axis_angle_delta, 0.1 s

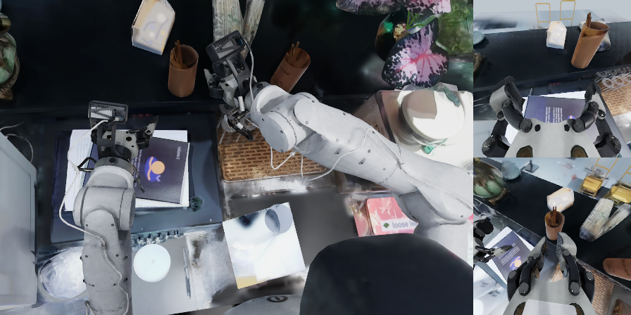R 609 49 394, 75 47 -46, 53 -85 1, 19. L 561 236 295, 95 -16 -27, -16 -99 2, 120. Camera 163 188 1072, 33 -23 -92, -13 -97 20

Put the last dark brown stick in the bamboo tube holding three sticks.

right position: -3.5 -2.0 0.5; rotation: 0.34 -0.30 0.89 0.5; gripper: 2.0
